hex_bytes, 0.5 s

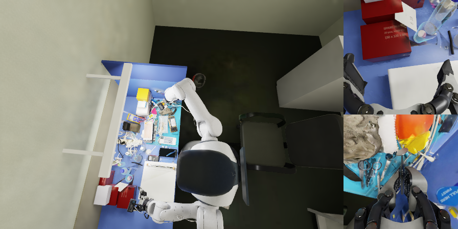R -44 1281 529, -14 98 11, -55 -17 82, 6. L -269 1139 -265, -78 59 18, 24 2 97, 121. Camera 1329, -1 95 30, 100 1 0

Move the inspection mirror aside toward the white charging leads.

7A263A75F8B282C5DEFFF800800800800800800000
